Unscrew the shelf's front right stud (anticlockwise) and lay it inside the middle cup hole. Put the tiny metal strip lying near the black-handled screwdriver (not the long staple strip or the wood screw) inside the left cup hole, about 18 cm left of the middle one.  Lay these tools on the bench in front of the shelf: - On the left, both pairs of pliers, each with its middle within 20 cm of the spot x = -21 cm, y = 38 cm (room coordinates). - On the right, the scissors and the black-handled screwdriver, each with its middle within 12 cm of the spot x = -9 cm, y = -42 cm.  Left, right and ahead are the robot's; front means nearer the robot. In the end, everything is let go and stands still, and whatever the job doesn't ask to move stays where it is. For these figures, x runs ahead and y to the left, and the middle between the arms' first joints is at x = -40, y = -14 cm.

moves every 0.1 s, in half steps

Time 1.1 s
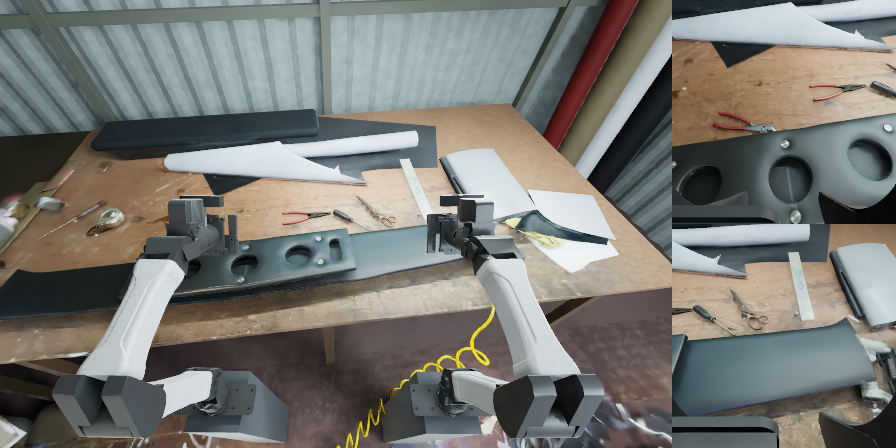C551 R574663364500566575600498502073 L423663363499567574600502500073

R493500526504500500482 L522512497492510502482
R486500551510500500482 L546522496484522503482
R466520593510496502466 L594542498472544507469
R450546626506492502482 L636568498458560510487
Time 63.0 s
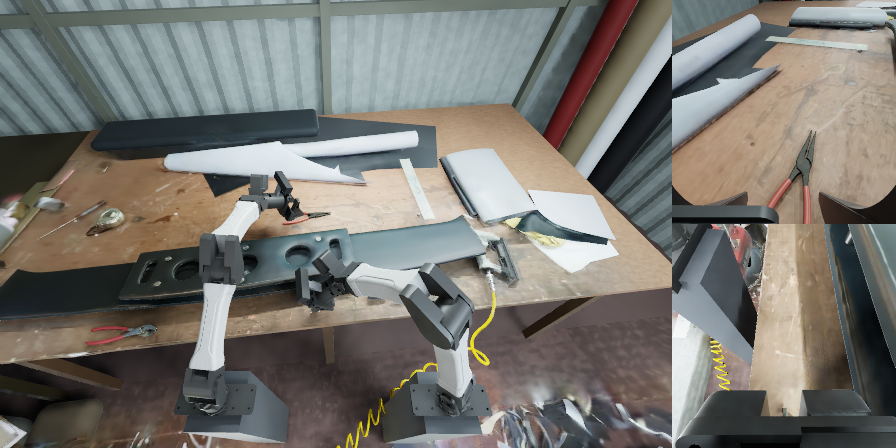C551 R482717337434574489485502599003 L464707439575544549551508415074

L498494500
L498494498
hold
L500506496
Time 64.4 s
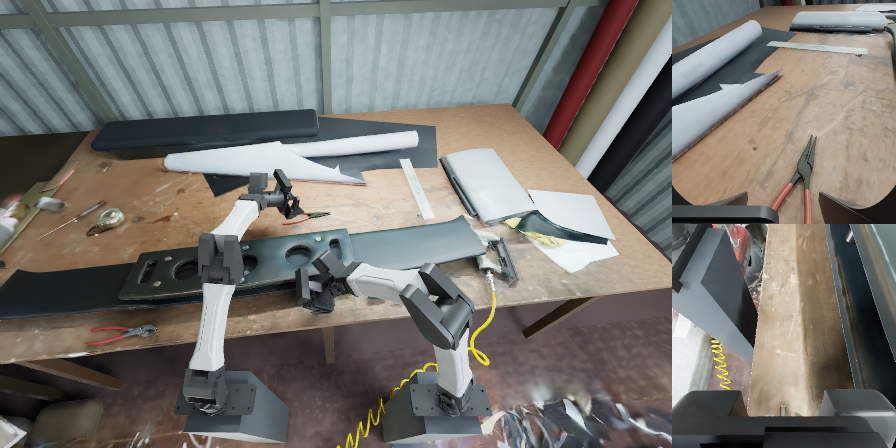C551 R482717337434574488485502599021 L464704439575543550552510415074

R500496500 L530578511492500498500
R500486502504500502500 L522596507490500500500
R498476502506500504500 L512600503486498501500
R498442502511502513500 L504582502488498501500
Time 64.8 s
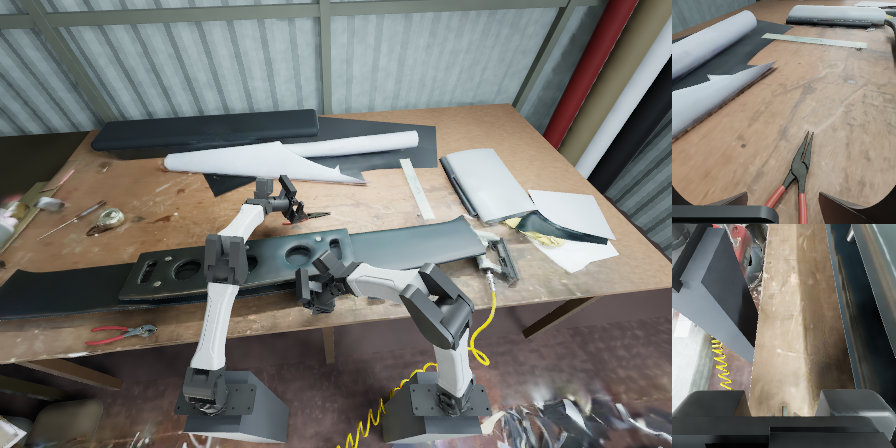C551 R483717337434574488485502599019 L468713439576544548551506414074

R498406504517502519500 L502564504492498502500
R512368511523510521505 L502550506494498502500
R521346523525520523505 L502544506
R566370539518540511516 L502540506
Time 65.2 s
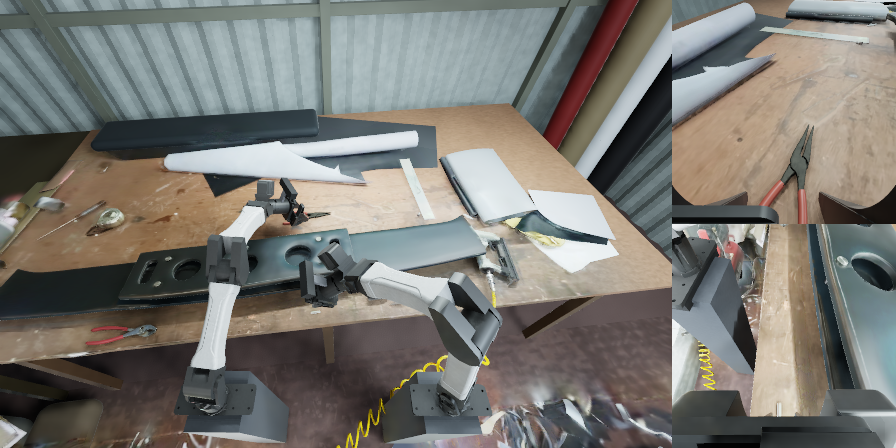C551 R484700338427568499489490599026 L468715439576545547551505414074

R610406551504560496513 L502538504
R647448563491576486511 L502538504
R667472565481586479500 L502538504
R673480566477590481500 L500536502
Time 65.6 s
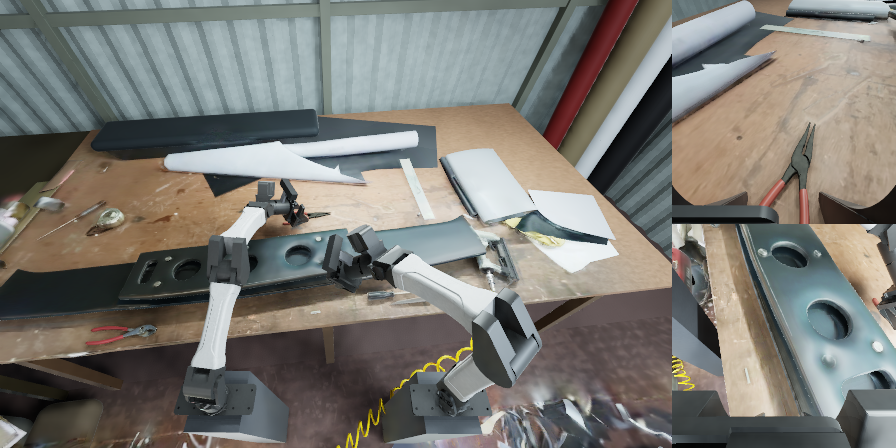C551 R501690349432570521519489598038 L468717439576545547551504414074

R671476564475590483500 L500526500
R667466563475590487500 L500512502
R659452569478588491500 L500512502
R647446576484582495500 L500512500
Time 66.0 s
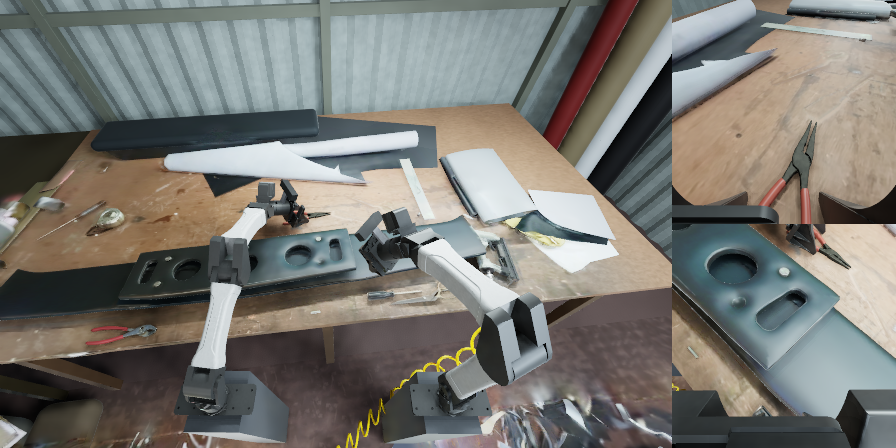C551 R530688361454580538560497580038 L468719440576545547551503414074

R637454576486578497500 L500512498
R603474561486558499500 L500512498
R574486545490542500500 L500512498
R535490522494524502500 L500510496
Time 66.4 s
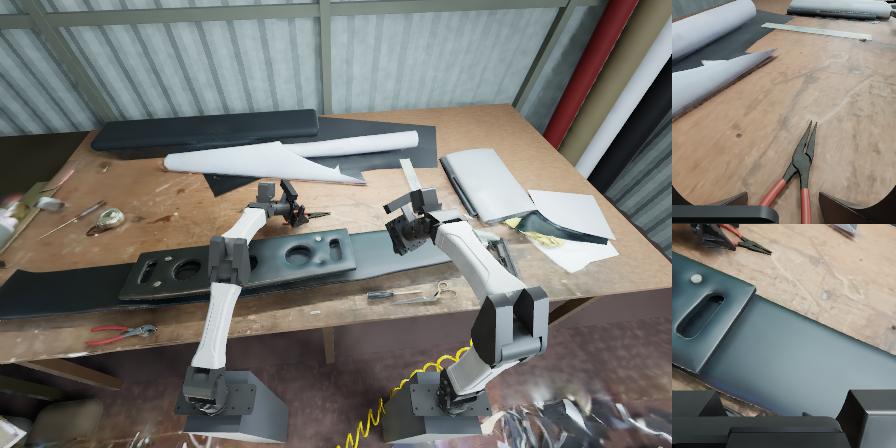C551 R550682373470583548584499554038 L468719440576545547551503414074

R512490509498514502500 L500510496
R500488504500508502500 L500510496
R498488508500506502500 L500510496
R498486508502506502500 L500510496
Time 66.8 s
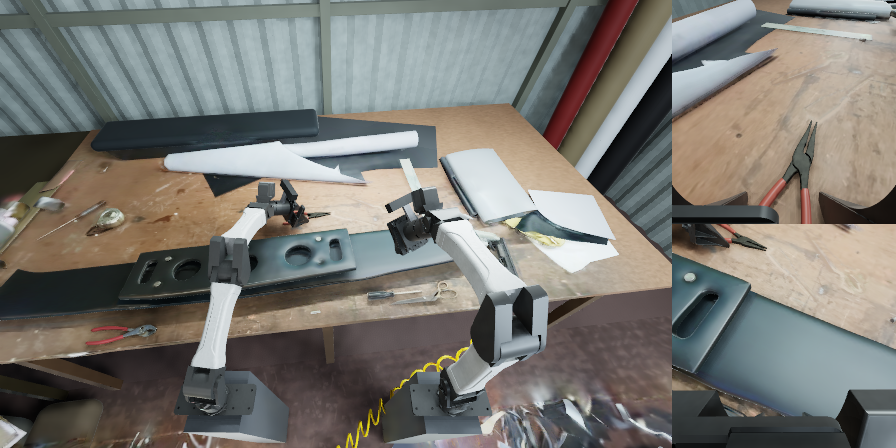C551 R551682373471584547585500552038 L468719440576545547551503414074

R498486510502506502500 L500510496
R498490508 L500510496
R498494506 L502510496
L500510496
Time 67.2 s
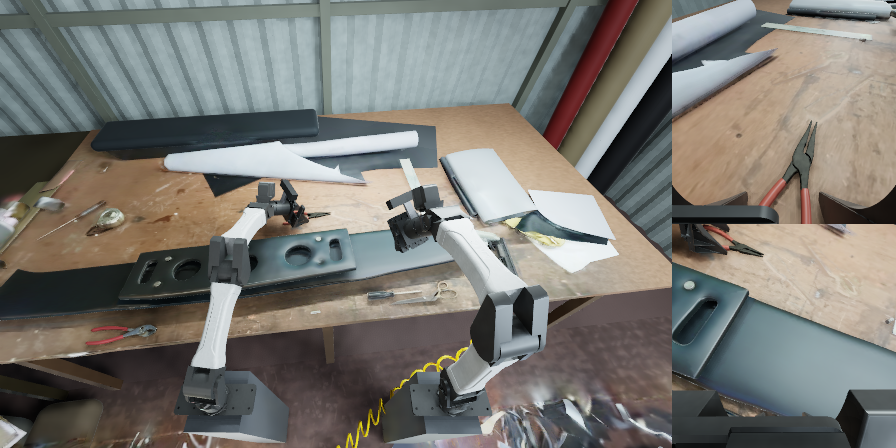C551 R551681374472583548586500550038 L468719440576545547551503414074

L500510496
L500510496
L500510496
L500510496
L500510496
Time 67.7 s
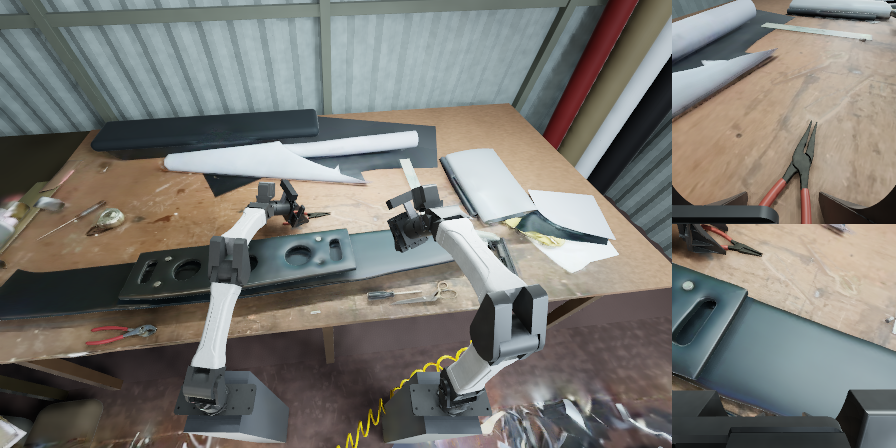C551 R551681374472583548587500550038 L468719440576545547551503414074

L500510496498500502460
L500510496498500502460
L498510498500500502460
L492510496496498500460
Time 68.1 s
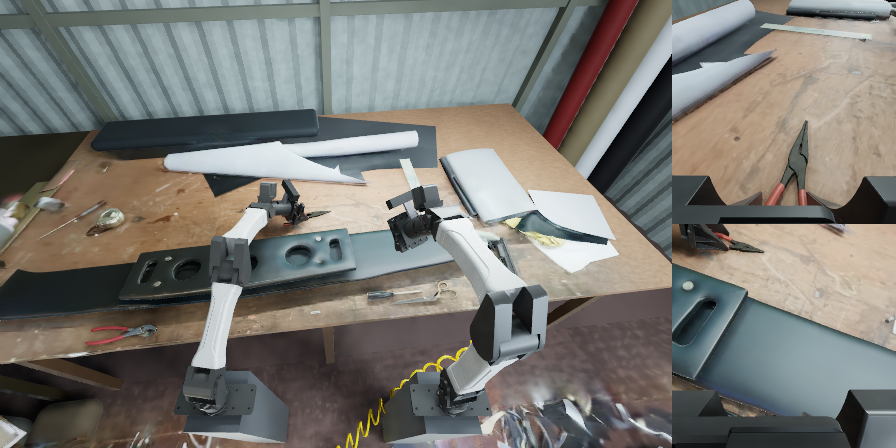C551 R551681374472583548587500550038 L469719440576545547551504414043

L492510496496498500460
L492510496496500500460
L494498498498500500490
L494486500500500500490
L496452502506500498490
L498420506512500499490
L498376504518500499490
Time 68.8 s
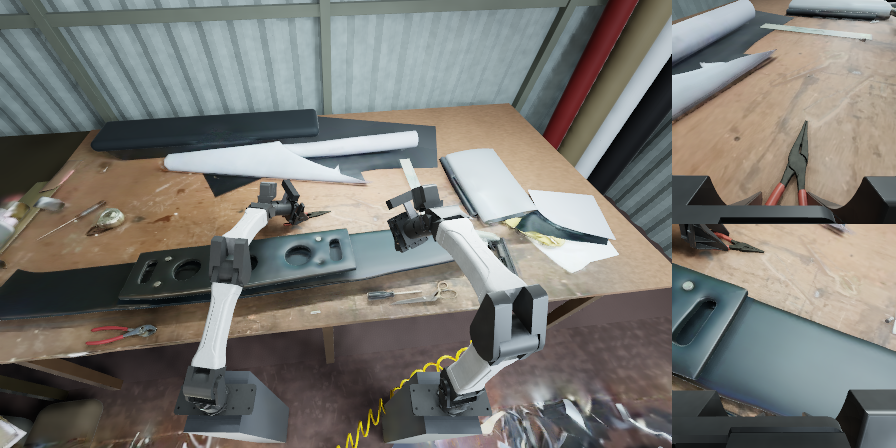C551 R551681374472583548587500550038 L469719440576545547551504414043

L498332504524500497490
L496308502528500497490
L500284502534502493490
L504292508536502494490
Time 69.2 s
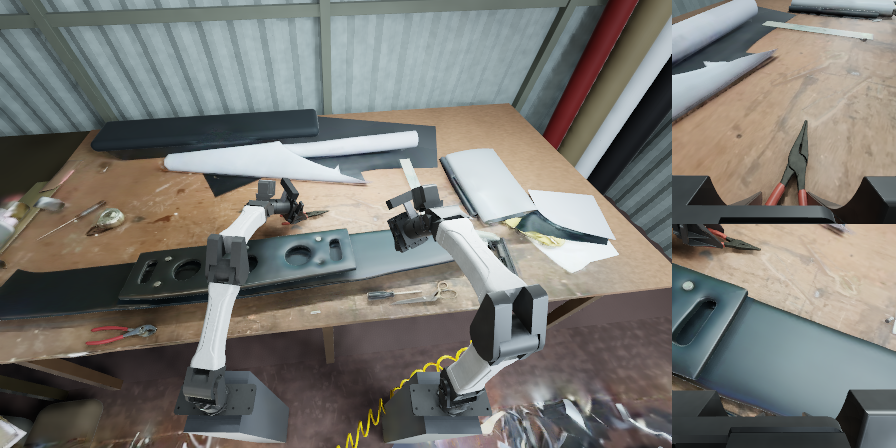C551 R551681374472583548587500550038 L468714438574547548553505415043

L505310512534504491490
L505336514532504491490
L505358512528504493490
L506364510526504493490
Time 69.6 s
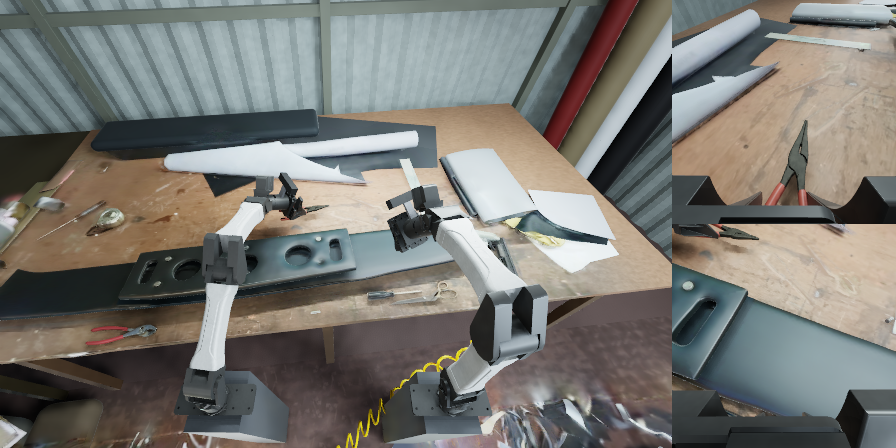C551 R551681374472583548587500550038 L468708438574546550553507415043

L506364510526504493490
L506366510526504493490
L508372508526504493490
L508392506522504493490
